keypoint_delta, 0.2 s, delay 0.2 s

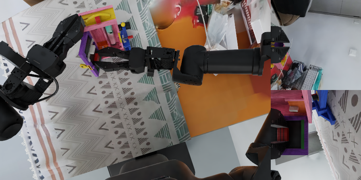R -131 666 114, -99 13 8, -11 -29 -95, 32. L -161 514 196, 51 21 83, 85 -22 -47, 9. Camera 808, 1 100 -1, 100 -1 0

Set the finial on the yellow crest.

R500500500496491470503509530 L502512496493506504508502496
